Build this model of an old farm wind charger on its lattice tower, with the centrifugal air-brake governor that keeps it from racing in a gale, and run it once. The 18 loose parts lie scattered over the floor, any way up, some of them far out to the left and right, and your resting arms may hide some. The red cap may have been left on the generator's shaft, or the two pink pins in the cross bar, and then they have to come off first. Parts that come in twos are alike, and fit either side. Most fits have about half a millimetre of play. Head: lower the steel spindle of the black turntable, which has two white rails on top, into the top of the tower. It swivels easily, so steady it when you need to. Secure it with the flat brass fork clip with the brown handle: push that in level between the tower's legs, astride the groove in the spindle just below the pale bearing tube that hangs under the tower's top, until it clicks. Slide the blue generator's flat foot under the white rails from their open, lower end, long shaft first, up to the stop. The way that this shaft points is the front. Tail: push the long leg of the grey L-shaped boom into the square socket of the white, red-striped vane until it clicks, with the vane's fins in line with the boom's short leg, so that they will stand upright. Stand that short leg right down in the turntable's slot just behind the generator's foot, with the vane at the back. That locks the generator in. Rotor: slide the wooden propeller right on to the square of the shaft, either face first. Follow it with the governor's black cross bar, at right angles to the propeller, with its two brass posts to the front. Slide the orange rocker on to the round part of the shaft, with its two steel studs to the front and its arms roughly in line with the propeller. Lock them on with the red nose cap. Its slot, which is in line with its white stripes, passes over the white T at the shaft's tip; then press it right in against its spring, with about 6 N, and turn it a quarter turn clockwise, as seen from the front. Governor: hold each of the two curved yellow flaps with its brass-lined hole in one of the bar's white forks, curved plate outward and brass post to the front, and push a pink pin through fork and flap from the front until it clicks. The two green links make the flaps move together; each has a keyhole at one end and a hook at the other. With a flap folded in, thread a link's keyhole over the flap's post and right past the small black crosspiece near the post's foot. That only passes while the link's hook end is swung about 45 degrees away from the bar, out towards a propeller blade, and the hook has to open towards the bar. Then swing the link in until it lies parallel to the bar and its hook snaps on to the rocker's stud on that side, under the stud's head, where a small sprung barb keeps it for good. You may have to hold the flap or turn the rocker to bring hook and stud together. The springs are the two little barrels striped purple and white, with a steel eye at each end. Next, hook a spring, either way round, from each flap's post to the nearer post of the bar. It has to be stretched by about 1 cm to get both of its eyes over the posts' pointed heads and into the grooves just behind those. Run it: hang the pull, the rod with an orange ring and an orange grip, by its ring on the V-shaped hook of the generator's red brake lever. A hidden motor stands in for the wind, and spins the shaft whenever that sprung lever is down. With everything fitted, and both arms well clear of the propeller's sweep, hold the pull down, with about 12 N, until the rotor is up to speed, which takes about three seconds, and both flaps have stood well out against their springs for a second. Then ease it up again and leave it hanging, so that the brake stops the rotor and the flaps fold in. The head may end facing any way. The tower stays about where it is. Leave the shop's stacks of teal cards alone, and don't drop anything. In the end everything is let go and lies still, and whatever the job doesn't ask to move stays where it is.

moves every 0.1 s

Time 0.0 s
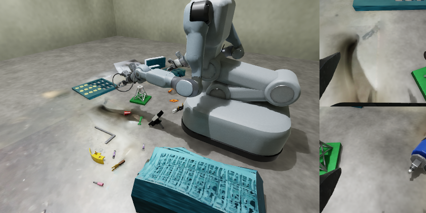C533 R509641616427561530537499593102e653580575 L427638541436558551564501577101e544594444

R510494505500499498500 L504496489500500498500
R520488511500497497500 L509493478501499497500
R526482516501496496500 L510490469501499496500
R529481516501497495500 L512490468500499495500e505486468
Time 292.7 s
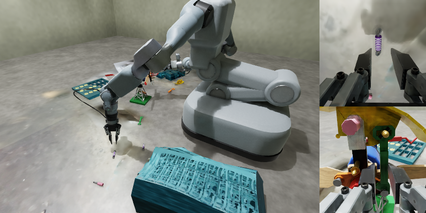C533 R485620583403522509510500600018e644580595 L436676424500597477600501504025e497545409

L499505496498499499500
L498505495498499499500
L499505497498499499500
L499503498
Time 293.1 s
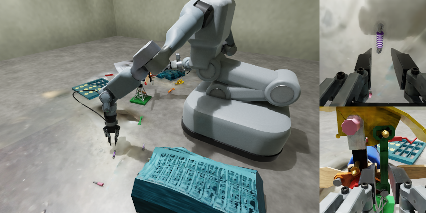C533 R485620583403522509510500600018e644580595 L435678422501597474600500505025e497547410

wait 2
L501500502
L501500502
L501501502
L500501502
hold
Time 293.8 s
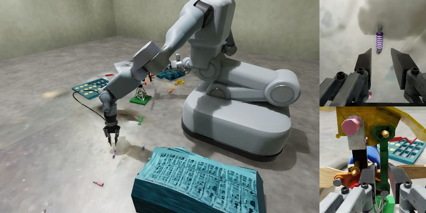C533 R486620583403522509510500600018e644580595 L435678422501596474600500505025e496548411

hold
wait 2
L500510497501500496500
L500518495501500493500
L499517494500499494500
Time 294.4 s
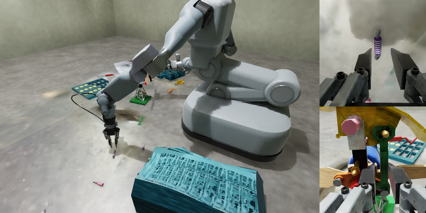C533 R485620583403522509510500600018e644580595 L436682422506597475600494504025e495551414

L498513493500499497500
L499511494
L500510495
L500509498
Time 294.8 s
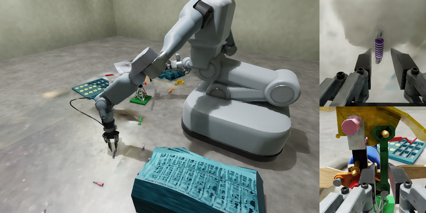C533 R486620583403522509510500600018e644580595 L436687420510596475600491505025e494555418

L500508498500500499500
L500507498
L499504498
L500504498
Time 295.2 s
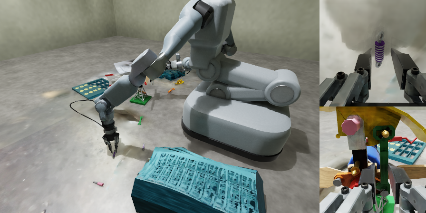C533 R486620583403522509510500600018e644580595 L436689419511596475599490505025e493557420

L499504499
L500504500
L500503500
L499502500500500500475
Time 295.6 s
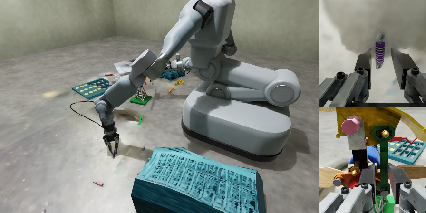C533 R486620583403522509510500600018e644580595 L436690419511596475599490505020e493558421

L499501500500500500475
L499500501500500500485
L500500501500501500489
L500501501500501500489
L500501501501500500489
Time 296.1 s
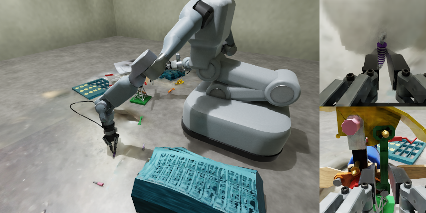C533 R486620583403522509510500600018e644580595 L436691419511596475599490505011e493558421

hold
hold
hold
hold
R512497499 L500487500
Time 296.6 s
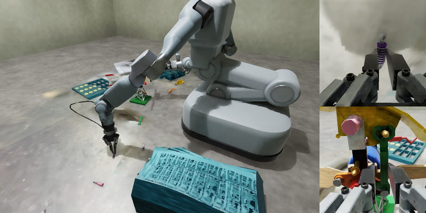C533 R486619583403522509510501600018e645579596 L436690419511596475599490505011e493557420

R525495498 L501475500
R527491498505498502500 L504470509500506503490
R522487498510497503500 L508473521502512506490
R515489500509498503500 L511481525503511505490
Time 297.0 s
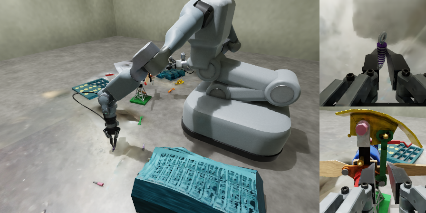C533 R495616582402518508507493599018e652573598 L437679423503597476600496496011e496548411

R508489499510498503511 L512482524502512505490
R503487499514497504511 L512479526502514507490
R501490499510497504507 L511484521502511505490
R501491500510497504500 L512484522502511504490
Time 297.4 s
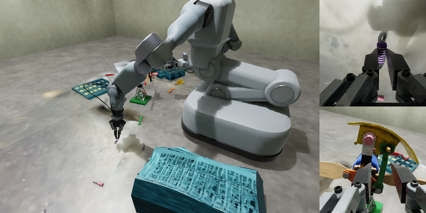C533 R497611580401512507504479598027e653571600 L440673431492597479598504482011e499540405

R501489500514497504500 L510480524502513507490
R501492501511498503500 L510484520502511505490
R501491501511498503500 L513485521502511504490
R500488500514497504500 L511480523502514507490
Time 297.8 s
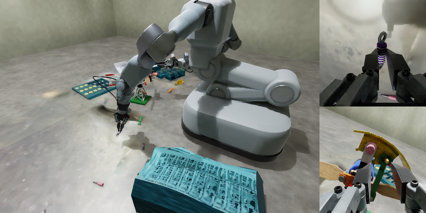C533 R497607580400505504501460592027e653569602 L442665440478596485592515464011e500531401

R500491500511497503500 L511484519501511505490
R500491500511497504500 L514485520501511504490
R501488500514497505500 L512480523502513507490
R501492501511498503500 L511484518502510505490
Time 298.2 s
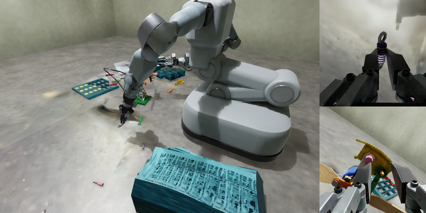C533 R497603579400499500500446584027e652568604 L445658448468594491584524451011e501524399

R500491501511498503500 L513485519501510504490
R500487500514497505500 L511481523501513507490
R500490501511497504500 L512485520502511505490
R500491501511497503500 L514485519502511504490
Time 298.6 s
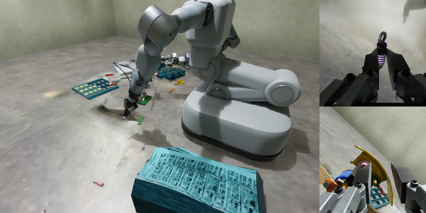C533 R497599578400495495500432573027e652566607 L449651457459591500572532439011e502518398

R500488500514497504500 L511480522502513507490
R500489501511498504500 L511485519501510505490
R500488501511497504500 L513486518501510504490
R500487500514497505500 L512480522502513506490
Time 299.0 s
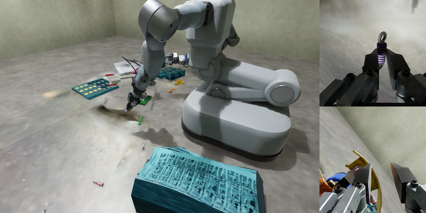C533 R498595577401491489501420560027e651564610 L452643466452587510557540429011e502513397

R500488502511498504500e500497504 L511484517501510505490
R500489500511497504500 L512485518501510505490
R501487499514496505500 L511481523502513507490
R500489501510498504500 L511485517502510504490
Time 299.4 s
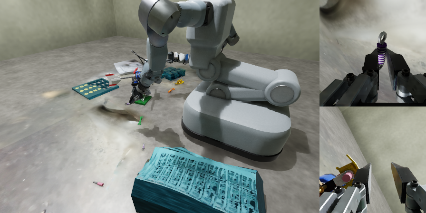C533 R498591577402487483504411546027e651562612 L455636475447582521541547422011e502509397

R499488501511498504500 L511485517501510504490
R500486499514497505500 L511480522501513507490
R500488501511498504500 L511485518502509505490
R500488500511497504500 L511485517502509505490
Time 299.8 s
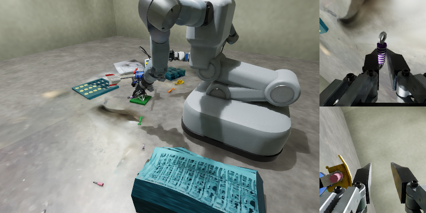C533 R498587576404486477507405531027e651560615 L459629483444577531525552418011e502506397

R500486499514496505500 L511480522502513507490
R499487502511498504500 L510485518501510505490
R500487500511498504500 L510486518501510505490
R501486498514496505500 L511481522502513506490
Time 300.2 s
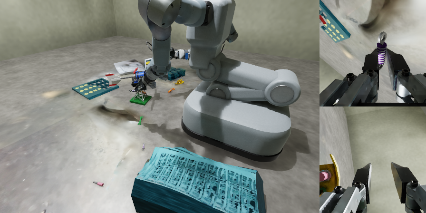C533 R498583575406485470511402514027e650557619 L462622492443570543505555417011e502503398

R500488500511497504500 L510485517502510504490
R499488501511497504500 L510485517501510505490
R500486499514496505500 L512481523502513507490
R500488500511498504500 L510485518502509505490
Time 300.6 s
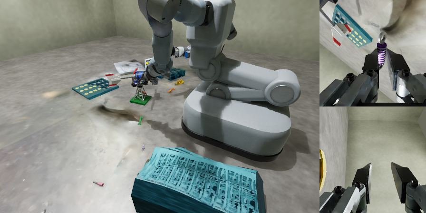C533 R499579575408485464516401499027e649553622 L465615500445564553488557419011e502500398

R500488499511498504500 L509485517501510505490
R501487498514496505500 L510480523502513507490
R500488501511497504500 L508483518502510505490
R500487500511497504500 L508484518501510505490
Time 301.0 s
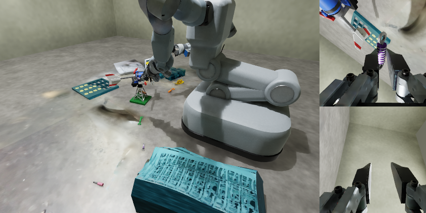C533 R499575575410487458521403485027e648549626 L469609507449559563472558423011e502498398

R500486498515496505500 L509479524502513508490
R499488500512497505500 L507483519502509506490
R500488499511498504500 L508483518502510505490
R501487498514497505500 L510479524502513507490
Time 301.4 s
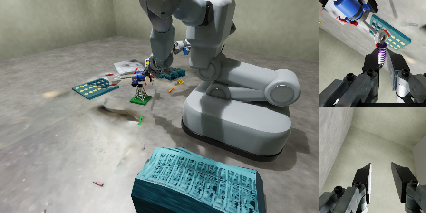C533 R499570574413490452528410467027e647544629 L473601517456552573453556432011e502497399

R500487499511497504500 L505482519502510506490
R500488499511497504500 L506481520502510506490
R501487498514496505500 L508478524502513508490
R500487499511497504500 L506481519502510506490
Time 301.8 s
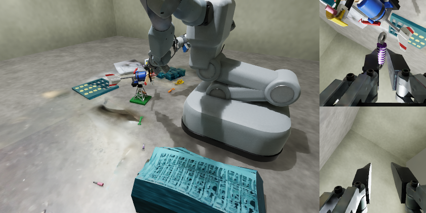C533 R499566573416494446535418454027e646539632 L477594525464547581438553442011e502497398

R500487499511497504500 L506481519502510506490
R500487498514496505500 L509478524503513508490e504506497
R500488499511497504500 L506481520503510507490e503507497
R500488499511497504500 L506482520502509506490
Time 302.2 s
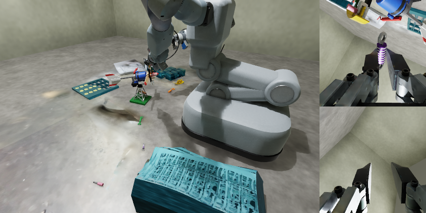C533 R499562572418499442541429443027e645534635 L480587533474542587425548454011e503498398

R501487498515497505500 L508479524502513507490
R500488499512498504500 L505480520503510506490
R500490498508497503500 L503481519503509507490
R501492498508497503500 L509478524503513508490
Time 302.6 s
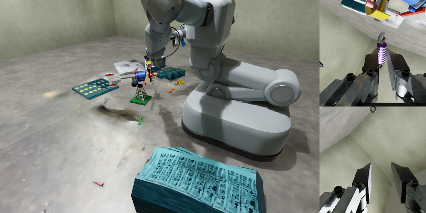C533 R499558572420504440546440435027e645530636 L484580542486537592415542469011e503503397

R500493500507498503500 L505481520502510506490
R500496500503499501500 L503481519502509507490
L507478523503512508490
L505480520503510506490
